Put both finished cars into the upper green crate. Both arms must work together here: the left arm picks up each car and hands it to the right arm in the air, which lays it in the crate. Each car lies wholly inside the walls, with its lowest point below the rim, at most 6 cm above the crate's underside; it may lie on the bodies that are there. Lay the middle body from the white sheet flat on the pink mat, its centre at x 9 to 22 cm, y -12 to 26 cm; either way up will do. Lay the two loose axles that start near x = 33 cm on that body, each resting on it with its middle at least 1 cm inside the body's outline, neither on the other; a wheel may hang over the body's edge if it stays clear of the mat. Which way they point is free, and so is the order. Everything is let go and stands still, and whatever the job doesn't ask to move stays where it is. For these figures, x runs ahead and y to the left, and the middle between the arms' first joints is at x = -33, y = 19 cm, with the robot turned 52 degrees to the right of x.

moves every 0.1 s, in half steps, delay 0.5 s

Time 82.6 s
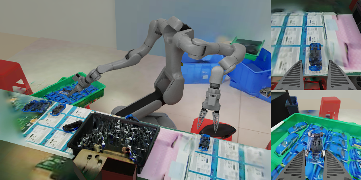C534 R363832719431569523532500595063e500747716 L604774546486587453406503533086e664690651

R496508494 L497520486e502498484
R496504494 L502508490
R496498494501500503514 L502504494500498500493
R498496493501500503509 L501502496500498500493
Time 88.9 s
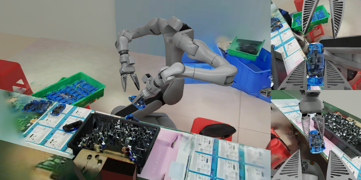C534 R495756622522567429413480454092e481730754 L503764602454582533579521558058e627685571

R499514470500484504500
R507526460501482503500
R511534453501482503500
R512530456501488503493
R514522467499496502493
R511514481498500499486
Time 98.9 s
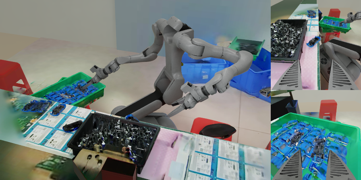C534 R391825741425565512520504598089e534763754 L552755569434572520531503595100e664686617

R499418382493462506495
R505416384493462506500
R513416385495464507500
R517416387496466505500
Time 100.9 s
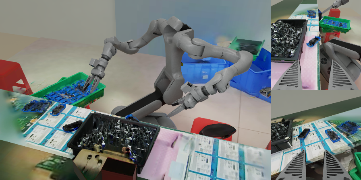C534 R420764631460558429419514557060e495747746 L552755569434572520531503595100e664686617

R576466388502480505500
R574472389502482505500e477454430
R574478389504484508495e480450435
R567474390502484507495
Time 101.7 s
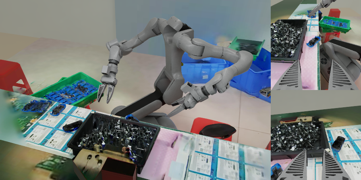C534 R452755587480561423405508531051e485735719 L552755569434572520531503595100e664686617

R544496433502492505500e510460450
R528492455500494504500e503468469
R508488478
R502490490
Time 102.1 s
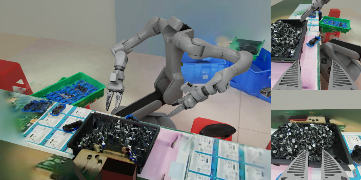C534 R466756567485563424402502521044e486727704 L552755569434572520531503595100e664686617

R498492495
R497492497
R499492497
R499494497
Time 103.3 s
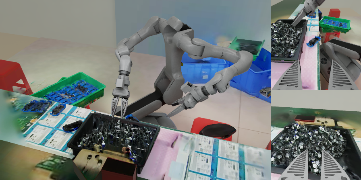C534 R475756555487565425401498515044e489720693 L552755569434572520531503595100e664686617

R496526460
R497520469
R499512480499500502494
R500506487500500500494
R500502494500500500488
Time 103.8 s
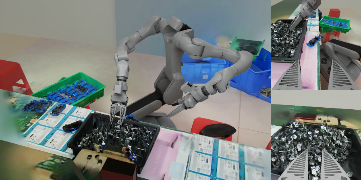C534 R473764547491566425401499511044e491717689 L552755569434572520531503595100e664686617

R499502497500500500491
R500502500500500500486
R500502500500500500488
R500500500500500500487
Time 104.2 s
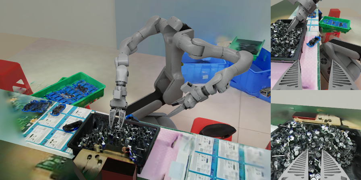C534 R473768542491565425401499511039e495715685 L552755569434572520531503595100e664686617

R500500500500500500490e490492503
R500500500500500500492e490492503
R497498501500500500495
R500498500500500500495
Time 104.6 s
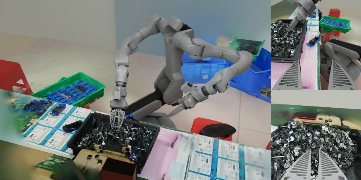C534 R473768541491565425401499511019e495714684 L552755569434572520531503595100e664686617

R500498500500500500495
hold
hold
hold
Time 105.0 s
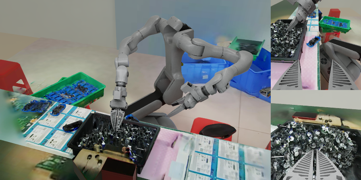C534 R473768541491565425401498511007e494713685 L552755569434572520531503595100e664686617

hold
hold
hold
R501492503
R500484504
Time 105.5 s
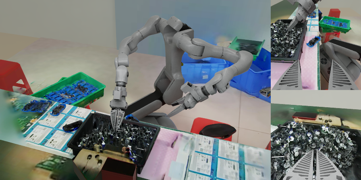C534 R473768541491565425401499511007e494713685 L552755569434572520531503595100e664686617

R503466516501498498494
R505450526503496499494
R510444548506488500494
R513442567509482499494
R517454592511474500494
R520470608513466500494
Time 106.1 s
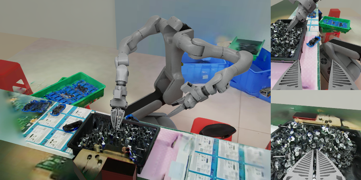C534 R473766542491565425401498510007e493713686 L552755569434572520531503595100e664686617

R514500616512462502494
R505520617511462504494
R503540612509462504494
R499550604505462504494
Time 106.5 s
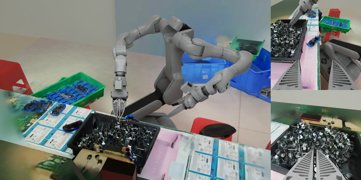C534 R477755552500569428400499499007e485708692 L552755569434572520531503595100e664686617

R499554589502466505494
R497552576502470505494
R498536551501480503494
R498522533501488503494e498514523
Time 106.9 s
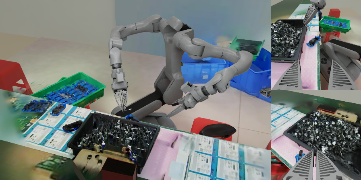C534 R483758575519575437404500472007e473702707 L552755569434572520531503595100e664686617

R499510515499494502494
R502506505
hold
hold
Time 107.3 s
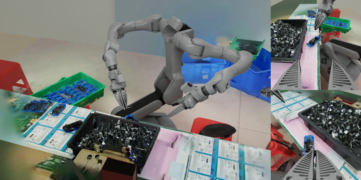C534 R484769592531577445413499450007e468702720 L552755569434572520531503595100e664686617

hold
hold
hold
hold
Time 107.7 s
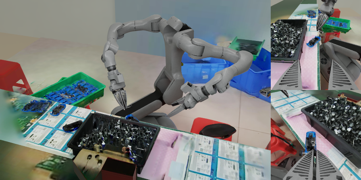C534 R483771595532578446415498447007e468703722 L552755569434572520531503595100e664686617

hold
R507514486500498500494
R515528471
R520540469502496501494
R519548471
R515542478
R511536487502498501494
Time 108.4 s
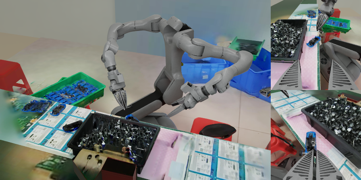C534 R483771595532578446415498447007e468704722 L552755569434572520531503595100e664686617

R502526494
R501520498
R499514502
R501510503
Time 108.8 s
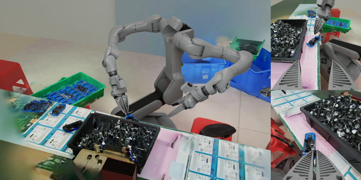C534 R487777589533578447417498445007e471707716 L552755569434572520531503595100e664686617

R499506504500500500514
R499506504500500500509
R499506504502500501516
R499506502502500501509
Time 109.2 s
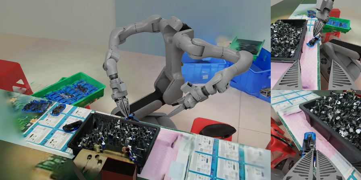C534 R487781587533578447417498444007e472709714 L552755569434572520531503595100e664686617

R497494503502500501505
R495484507
R495460509
R495438509498502499500
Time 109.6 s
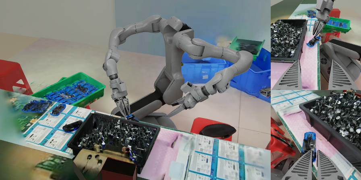C534 R488781587534578447417498444017e472709714 L552755569434572520531503595100e664686617

R505416491497508503509
R517410478495514507509
R536414449493522508520e514502463
R550422429492530505516e532524433
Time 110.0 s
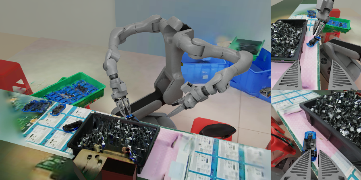C534 R487781588533579448417498444023e472708714 L552755569434572520531503595100e664686617

R563456411491538496526
R559474394488544493520
R549498397488544487524
R545510402489540483515
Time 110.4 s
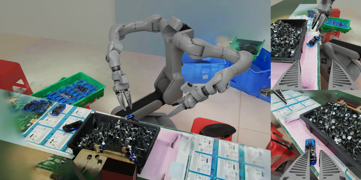C534 R489764585527577443413494451034e471704713 L552755569434572520531503595100e664686617

R536516428493530485512e557526457
R529510451494518487506e520502482
R496498475495510496500
R497494490
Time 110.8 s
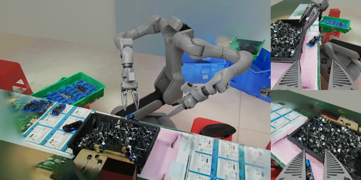C534 R495753565507571430403490480066e482712698 L552755569434572520531503595100e664686617

hold
hold
R501514481498502499500
R501528464498504499500
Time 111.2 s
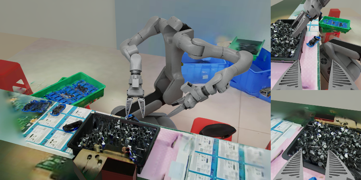C534 R500755553500567426400498499081e494719688 L552755569434572520531503595100e664686617

R503534458
R505532459498502499500
R500522466e506490489
R501516475e501486492
R496502483
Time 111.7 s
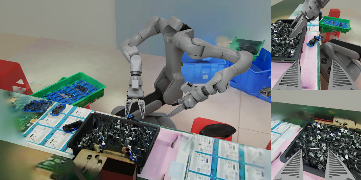C534 R500757550498567425400499501081e494719688 L552755569434572520531503595100e664686617

R500500489
R502500494500500500493
R501500496499500502493
R499498497499500502486
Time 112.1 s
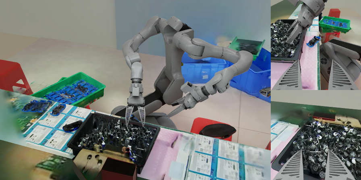C534 R500764543498566425400499502081e498719685 L552755569434572520531503595100e664686617

R498498499500500500486
R498494499500500500486e489488502
R498490499500500500486e487486501
R493490497499500502486
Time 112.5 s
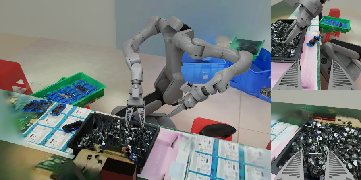C534 R500764541498566425400499502076e498717684 L552755569434572520531503595100e664686617

R494496498499500502486
R498500499500500500493
R500498500500500500493
R500498500500500500493
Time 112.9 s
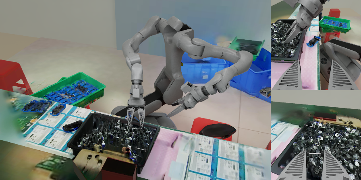C534 R501764541498566425400499502055e497717684 L552755569434572520531503595100e664686617

hold
hold
R499490502
R500482504
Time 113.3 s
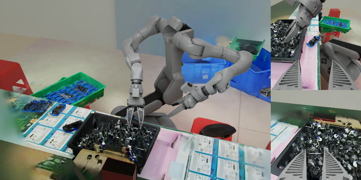C534 R500763541498566425400499502054e497716684 L552755569434572520531503595100e664686617

R498464516499498504490
R498452527496498505490
R497452552496490511490
R499460572496484516490
R493486593497474518490
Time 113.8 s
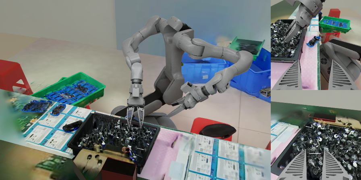C534 R500763541498566425400499502054e496715684 L552755569434572520531503595100e664686617

R488508607500464517490
R480548610510458508490
R475564602518456498490
R469566582517460494490
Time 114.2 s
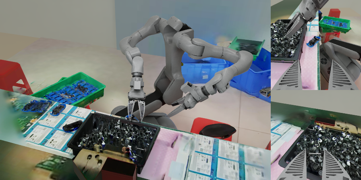C534 R502754549498564423400493496054e490715690 L552755569434572520531503595100e664686617

R469560565516464491490
R476544540512476492490
R483526522508486496490
R493512508503492499490
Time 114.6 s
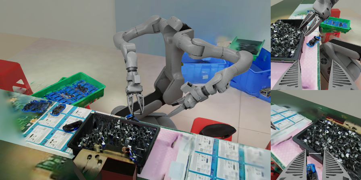C534 R503759569516567428406488468054e477713707 L552755569434572520531503595100e664686617

hold
hold
hold
hold
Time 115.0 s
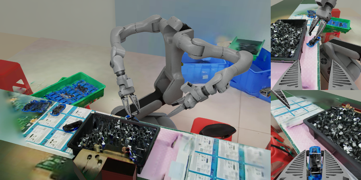C534 R499771581535573441415498447054e472707713 L552755569434572520531503595100e664686617

R509514488502500501490
R516526474504500501490
R522538470506500502490
R521546472
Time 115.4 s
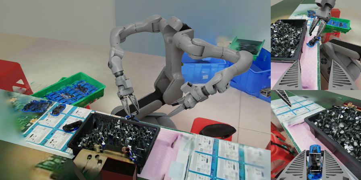C534 R498772582536573442416498445054e472707712 L552755569434572520531503595100e664686617

R517540478
R513532483502500501490
R507522492
R506516496
R501512498
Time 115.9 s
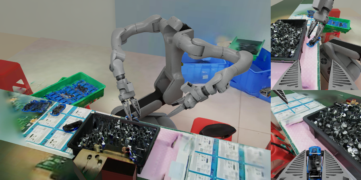C534 R501777577536575444417498445054e474708707 L552755569434572520531503595100e664686617

R501508498
R502504501500502500514
R502504501500502500510
R502502501500500500515
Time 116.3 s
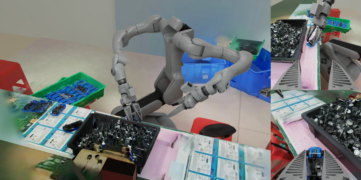C534 R503782575535576445417499445054e477710703 L552755569434572520531503595100e664686617

R502500501500500500508
R499492502500500500505
R499484504
R493462508
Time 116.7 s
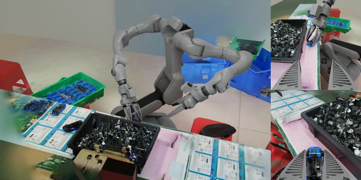C534 R502783574535576445417498445060e477710703 L552755569434572520531503595100e664686617

R489440511
R482420519500500500511e480470518
R479406526500500500511e479466522
R476410530499500502520
